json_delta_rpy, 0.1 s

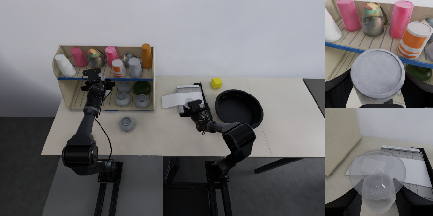R 367 -152 132, 83 26 -49, 30 -95 0, 48. L 404 353 316, 79 24 -57, 25 -97 -7, 71. Camera -181 33 1017, 52 -2 -86, -1 -100 2

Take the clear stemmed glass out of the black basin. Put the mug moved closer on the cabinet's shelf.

{"right": {"position": {"x": -3.9, "y": 12.8, "z": -2.5}, "rotation": {"roll": -0.1, "pitch": 0.0, "yaw": 2.3}, "grip": 0.04}, "left": {"position": {"x": 10.0, "y": 9.9, "z": 3.7}, "rotation": {"roll": 0.0, "pitch": -0.4, "yaw": 1.6}, "grip": 0.30}}
